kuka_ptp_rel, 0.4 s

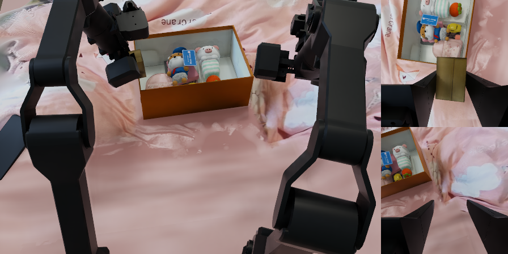R joints -24 82 83 -63 -3 -4, 315 -279 293, 45 -14 -88, -32 -95 -1, 53. L joints -6 121 123 -75 16 74, 462 57 250, 25 -31 -92, -96 -17 -21, 36. Camera -119 0 775, 58 -8 -81, -14 -99 0

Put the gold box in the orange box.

R: GRIP(52.9)
L: PTP_REL {A1 -5.98, A2 -1.91, A3 -3.95, A4 6.34, A5 -10.48, A6 -37.21}
L: GRIP(14.2)
